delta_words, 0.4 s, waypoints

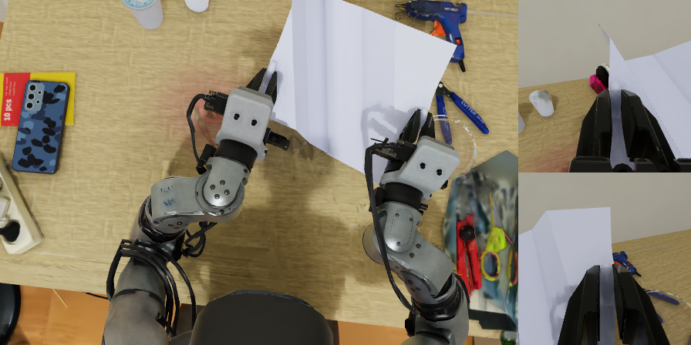R 233 598 169, 34 15 93, 93 7 -35, 9. L 25 576 216, 35 17 92, 93 2 -36, 9. Camera 844, 2 99 16, 100 -2 0

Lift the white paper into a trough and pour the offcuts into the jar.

R left 9 down 14 away 2 tipnear 2 cw 1 close 9 L left 16 down 16 away 2 tipnear 2 tipleft 1 close 9
